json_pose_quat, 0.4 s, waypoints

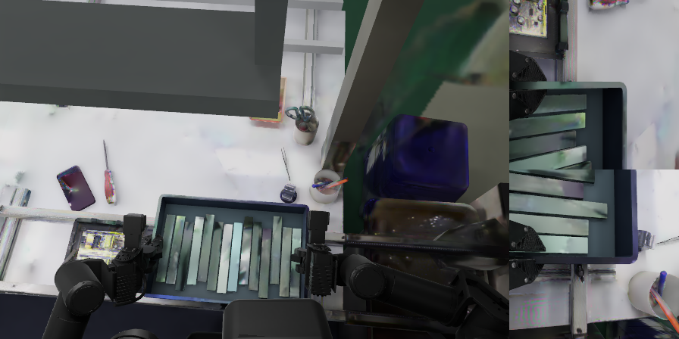R 323 -99 131, 35 7 -93, 2 -100 -7, 10. L 328 313 132, 56 -2 -83, -1 -100 1, 10. Camera 67 25 1281, 39 3 -92, 7 -100 0
{"right": {"position": [0.323, -0.099, 0.131], "rotation": [0.035, -0.983, -0.003, -0.180], "gripper": 0.010}, "left": {"position": [0.328, 0.313, 0.132], "rotation": [0.008, 0.956, -0.002, 0.292], "gripper": 0.010}}

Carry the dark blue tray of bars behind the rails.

{"right": {"position": [0.417, -0.046, 0.140], "rotation": [0.041, -0.981, -0.002, -0.190], "gripper": 0.000}, "left": {"position": [0.425, 0.366, 0.140], "rotation": [0.000, 0.953, -0.001, 0.302], "gripper": 0.000}}
